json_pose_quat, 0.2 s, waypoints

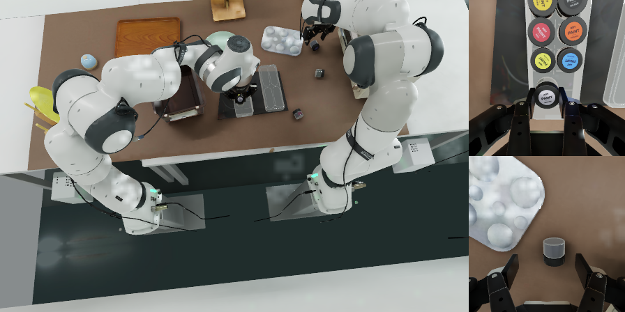R 595 -425 49, 0 4 -100, 26 -97 -4, 77. L 334 -60 64, 0 -2 -100, 5 -100 2, 34. Camera -209 7 1086, 28 -2 -96, -10 -99 -1
{"right": {"position": [0.595, -0.425, 0.049], "rotation": [0.021, -0.991, -0.131, -0.003], "gripper": 0.077}, "left": {"position": [0.334, -0.060, 0.064], "rotation": [0.010, 1.000, 0.027, -0.002], "gripper": 0.034}}

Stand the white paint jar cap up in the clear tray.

{"right": {"position": [0.603, -0.433, 0.032], "rotation": [0.000, -0.988, -0.152, 0.001]}, "left": {"position": [0.342, -0.053, 0.053], "rotation": [-0.002, 1.000, 0.023, 0.002], "gripper": 0.000}}
